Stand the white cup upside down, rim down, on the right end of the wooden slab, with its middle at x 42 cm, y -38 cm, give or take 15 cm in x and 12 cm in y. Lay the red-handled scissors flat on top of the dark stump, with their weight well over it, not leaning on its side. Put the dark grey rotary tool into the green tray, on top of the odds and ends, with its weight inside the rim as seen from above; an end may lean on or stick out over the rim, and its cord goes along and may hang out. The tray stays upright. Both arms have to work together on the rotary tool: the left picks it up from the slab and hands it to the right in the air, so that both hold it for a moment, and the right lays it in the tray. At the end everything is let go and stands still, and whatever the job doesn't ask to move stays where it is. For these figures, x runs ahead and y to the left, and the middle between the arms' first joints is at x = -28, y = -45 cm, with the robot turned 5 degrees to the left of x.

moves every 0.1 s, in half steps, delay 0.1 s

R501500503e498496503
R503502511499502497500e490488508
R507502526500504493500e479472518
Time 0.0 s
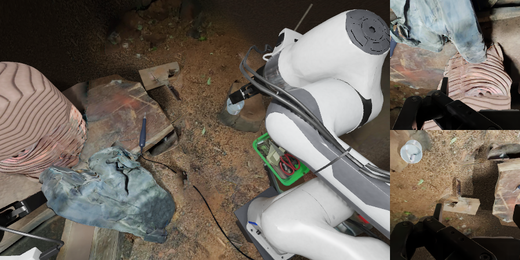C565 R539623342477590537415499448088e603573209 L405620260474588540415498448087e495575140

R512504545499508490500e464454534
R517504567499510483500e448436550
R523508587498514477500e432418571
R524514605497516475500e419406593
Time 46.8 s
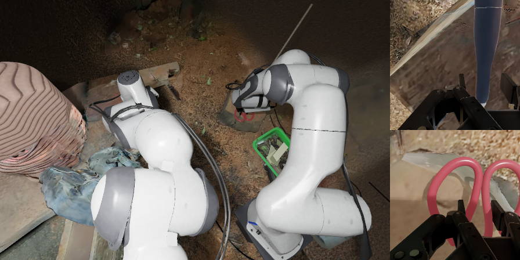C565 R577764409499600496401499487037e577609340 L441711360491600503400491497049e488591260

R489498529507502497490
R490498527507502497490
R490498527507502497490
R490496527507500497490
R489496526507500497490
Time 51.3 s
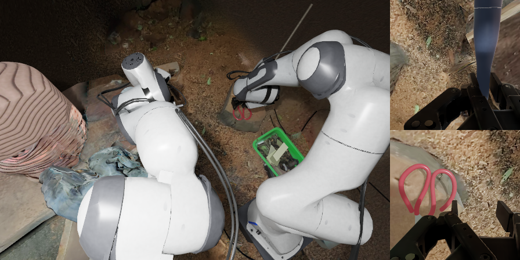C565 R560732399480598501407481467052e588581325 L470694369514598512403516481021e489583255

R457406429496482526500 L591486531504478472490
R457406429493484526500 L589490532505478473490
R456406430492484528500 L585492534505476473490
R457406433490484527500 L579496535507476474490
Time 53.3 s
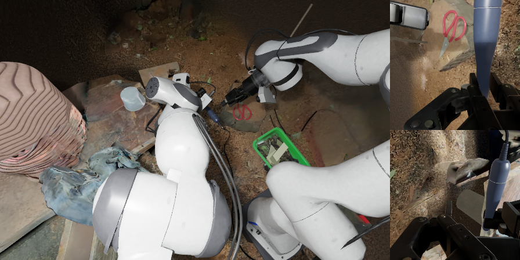C565 R535689374433571479440432459065e605565301 L512695381550579536436562454021e491587256

R488468478499496509500 L514514527503494495490
R491474480500496507500 L509512527503494495490
R494478482 L506512525502496497490
R495482485 L501512524
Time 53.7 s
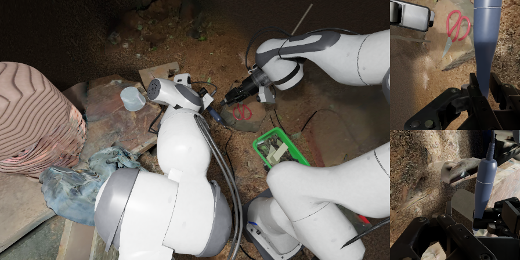C565 R534688373431569478442430459065e606565300 L514696381551578537438563454021e491587256

R497482486 L500510523
R496482488 L500510523
R496482488 L501510522
R496482488 L502510523
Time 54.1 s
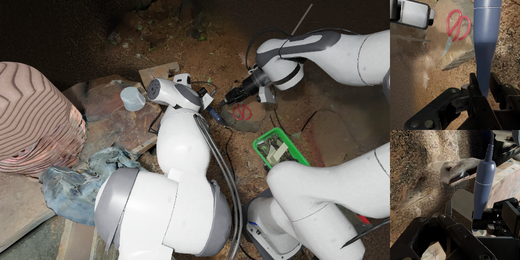C565 R534687373431569478442430459065e606564300 L514696382551578537438563454021e491587257

R496482488 L503510521
R496482488 L503510521
R497486489 L503512521
R501490491 L502512520
R501496494 L502512520
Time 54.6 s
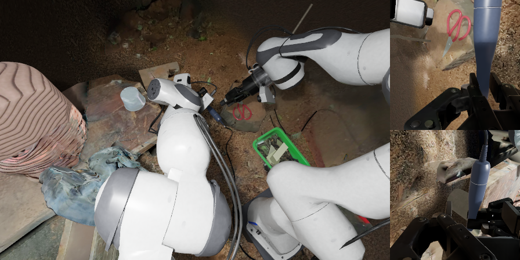C565 R534686372430568478444429458065e604563299 L514696382551578537438563454021e491587257

R500498496 L501510522
L501510522
L501510522
L502510520
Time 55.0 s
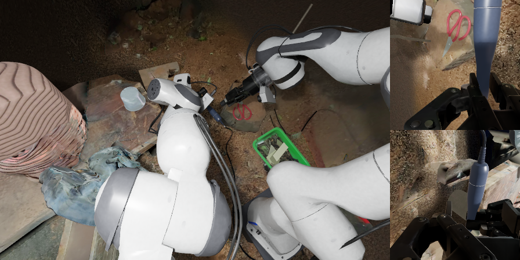C565 R534685372431569478443429458065e603562298 L514696382551578537438563454021e491588257

L503510521
L503510518
L501510517
L500508514
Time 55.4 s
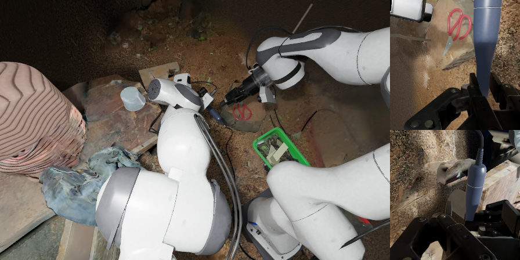C565 R534685372431568478444429458065e603562298 L514696382551577538438563454021e491588257

L500506514
L500506514
L502506513
R483518489499502497495 L502506513
R468534480498504496495 L502506513
R468536480498504496500 L502506513
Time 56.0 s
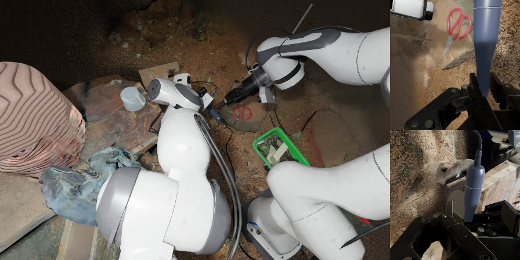C565 R533686370430568477444428458060e603562299 L514696383551577538438563454021e491589257

R462542486499506494500 L502506513
R460542492499506494500 L502506513
R460542496499506497500 L499506509
R466538502499506497500 L499504506
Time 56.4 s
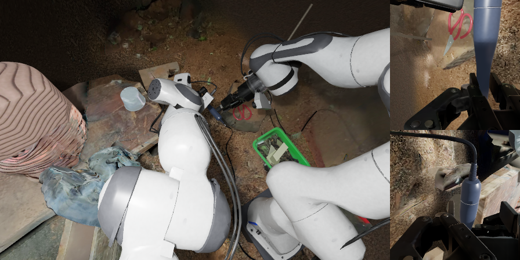C565 R529690366432569477442429459060e602563300 L514697384551577538438564454021e491589258

R469536504498508499492
R474534507498508499492
R475532510498506499494
R475530510498506499500
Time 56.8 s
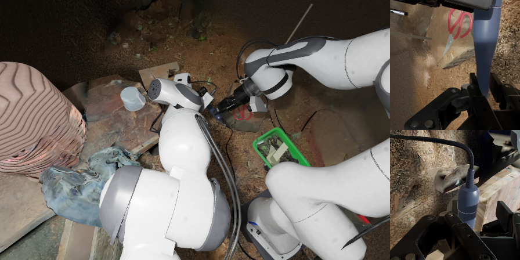C565 R526693365432569477442429459052e602564301 L514697384551577538438564454021e491590258

R473530509
R473530509
R476530509
R482526510
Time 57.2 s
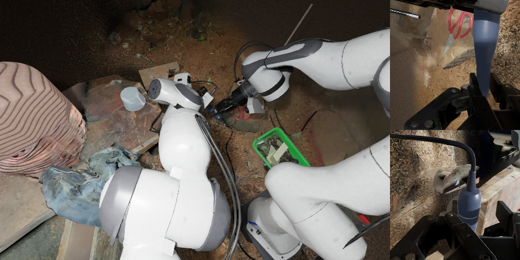C565 R524695364431569477442429459052e603565303 L514697384551577538439564454021e491590258

R485522512
R488518511499506497460
R488518511499504497460
R488518511499504497460 L504500498
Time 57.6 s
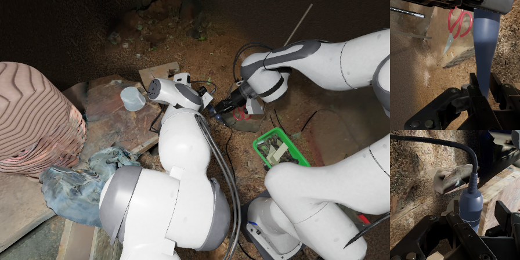C565 R524696365431569478442429460039e603566304 L514697385551577539439564454021e491590258

R485516509498504499461 L504500498
R481512505497502501471 L505502496
R477510502497502501475 L505504496
R477510502497502501475 L505504496
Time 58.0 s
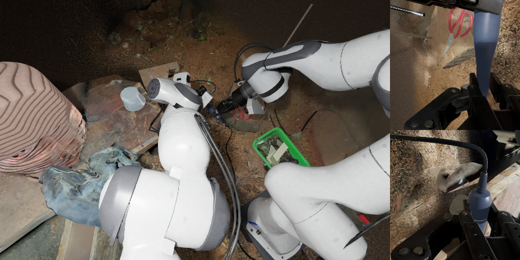C565 R525696365432570479441430460025e603566304 L513697385551577538439564454021e491590258

R477510502497502501475 L505504496
R477510502 L505504496
R477510502 L505504496
R479510503 L505502496
R482508503 L509500496
R486506503 L512498496
R489502503 L515494498
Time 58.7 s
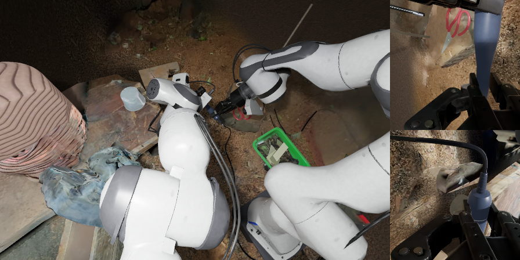C565 R523697365431570479441430461025e603567305 L512698385550577538438563453021e491591259

R491502504 L517492496
R491502504 L517492496
R491502504 L515492498
R491502504 L517492496
R491502504 L517492496
R491500504 L517492496
R492500505 L518492497
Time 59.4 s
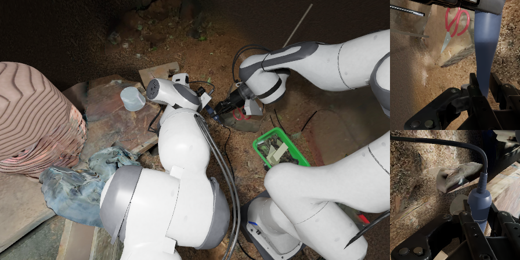C565 R523698365431570479440430461025e603567305 L512698385550578538438563453021e491591259

R495500504 L521490497
R495498504 L521490497
R495498504 L521490497
R495498504 L521490497
R495498504 L521490497
R495498504 L521490497
R495498504 L521490497
R495498504 L521490497
R495498504 L521490497
R495498504 L521490497
R495498504 L521490497501500498533
R495498504 L521490497501500498533
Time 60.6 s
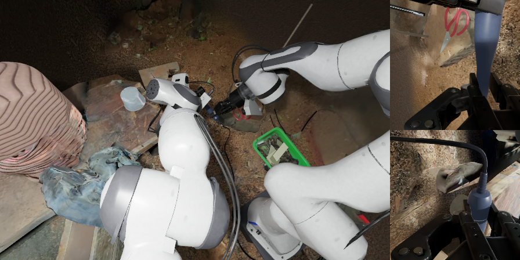C565 R522698365431570479440429462025e603567305 L512698385550578538438563453021e492591259

R495498504 L521490497501500498533
R500498507 L515492498501500498525
R506498509 L508492498501500498517
R512498507 L499494497500500500508
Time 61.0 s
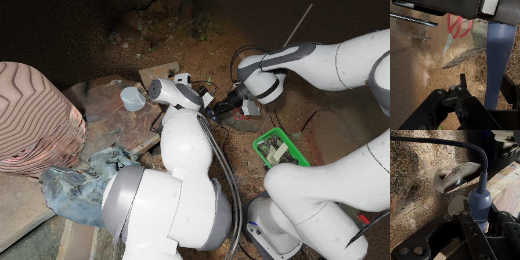C565 R520698365431569478441429462025e603568306 L515697385551577538439564454054e492591258

R515498507 L493496496
R515500507 L492498497
R516500505 L492498497
R516500505 L492498497
R516500505 L492498497
R516500505 L492498497
R516500505 L492498497
R535520512504496498490 L476474485
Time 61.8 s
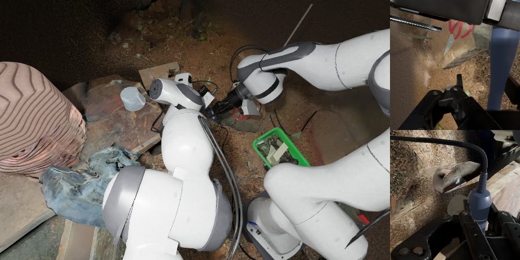C565 R520698365431569478441429462025e604568307 L515697385551577538439564453054e492590258

R553542517506494499490 L460452473
R567560521506492499490 L444434461
R547548515503494502490 L450446459
R550544503510486504490 L448446451
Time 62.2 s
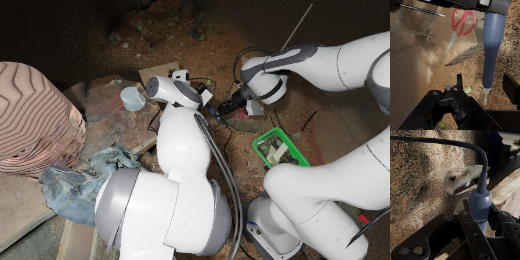C565 R529704367433571478440431459025e606571308 L511689384551576540440565454054e491586256

R557538491514480504490 L448446444
R573538482520474503490 L444442439496504502500
R560526483515478502490 L454456445497504501500
R568524478517478503490 L469472455
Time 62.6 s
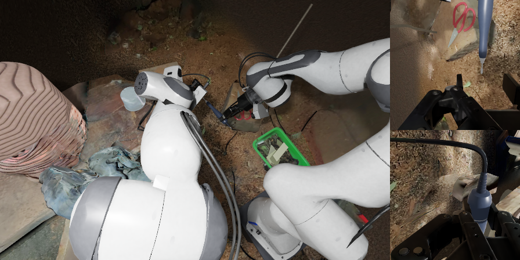C565 R537711366435572477444434450025e610574310 L505681380551576541440565453054e488578251

R572526474518474504490 L484492462496506502500
R584532467518470504490 L490506470498506503500
R566524470514476504490 L491512476497506505500
R566524466513476506490 L491510480498506503500
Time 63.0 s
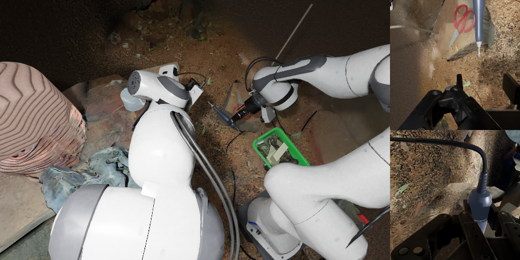C565 R547716365438575476450439438025e613576309 L504679378551576540441565453054e486575249

R570524463516474505490 L490508482500506504500
R579528460517470506490 L489506484500506504500
R564520465513476506490 L489506484500506504500
R565522463513476506490 L488506485500506504500
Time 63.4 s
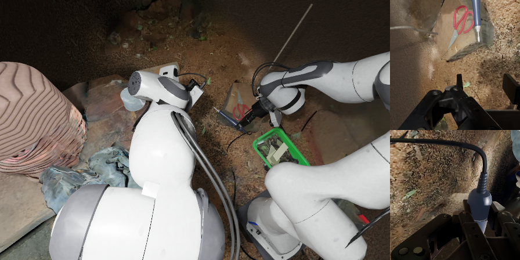C565 R557721362441577476457445428025e617577307 L504679377551576540441565453054e486575249

R568524462516472505490 L488506485500506504500
R577530459518468504490 L488506485500506504500
R561520467513476506490 L488506485500506504500
R563522466513476506490 L488506485500506504500
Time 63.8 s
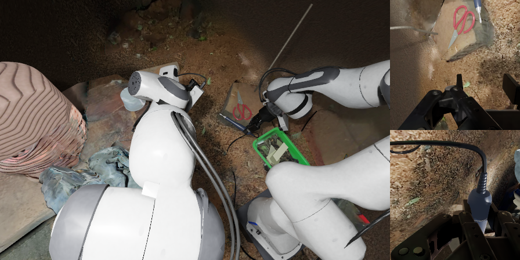C565 R567725358444579475466451420025e620579306 L504679377551576540440565453054e486575249

R568526467516474505490 L490506486
R578532466518470504490 L495502490
R560522471515476507490 L500500493
R562526472515476507490 L500498496
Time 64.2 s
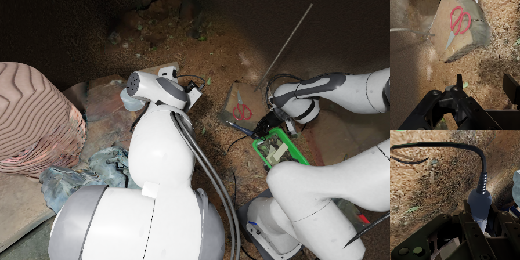C565 R578730354447581474476457413025e623580304 L502680376551577539439564454054e486575249

R566528473517474506490 L500498496
R577534470520470505490
R560526476516478505490
R562528475516478505490
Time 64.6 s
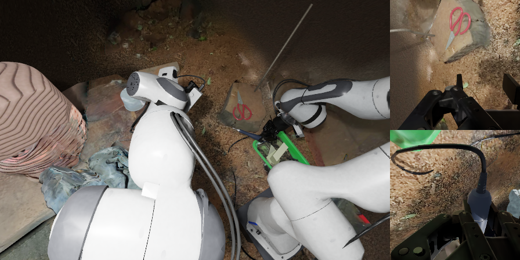C565 R588735351450583474487463408025e627583302 L503680376551577539439564454054e486575249

R565530475518474504490
R573536473520470505490
R556528478517478506490e534522472
R559530478517478506490
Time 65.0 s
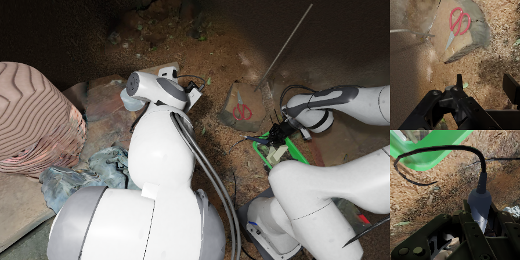C565 R598739348453584474498469405025e631585300 L503680376551577539438564454054e486574248

R564532476520476505490
R575538474523472505490
R558530479518478504490
R559530478520478505490
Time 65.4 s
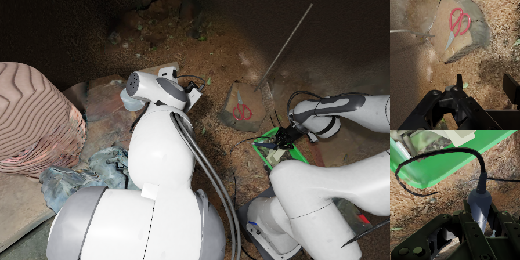C565 R608744345456586476509477403025e635588297 L503680375551577539438564454054e486574248

R560534479520476505490
R571538476523472505490
R555530480518478504490
R558534479520478505490
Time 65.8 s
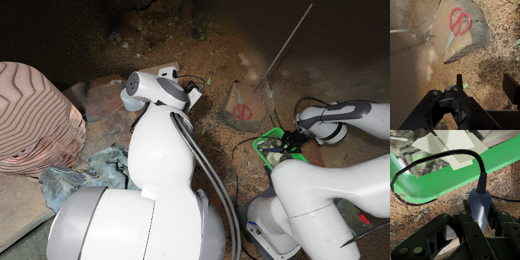C565 R618749342458588478520485403025e638592294 L503680375551577539438564454054e486574248

R560538479520476505490
R567542476520474505490
R565554475520476505490
R562566475520478505490
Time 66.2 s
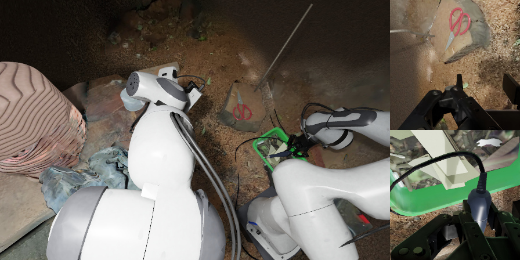C565 R628754339460589479531492405025e642596291 L503680375551577539438564454054e486574248

R542558481516484505490
R526564488513488506490
R514568492510492506490
R508570495508494505490
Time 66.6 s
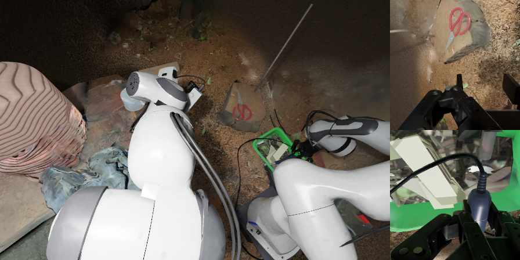C565 R634763336461590481537497407025e646604289 L503680375551577539438564454054e486574248

R505568496507496504490
R503560495505496503490
R502552497503496502490
R501542498
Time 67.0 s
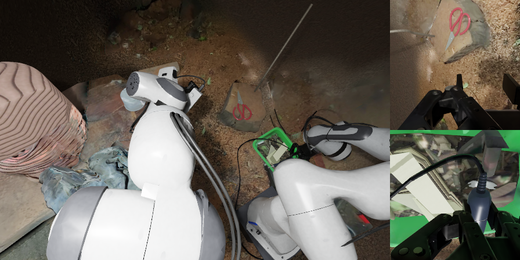C565 R635772335459590483537499407025e648611290 L503680375551577539438564454054e486574248

R500534500
R500526500504496500490
R499522497504496500490
R498520496
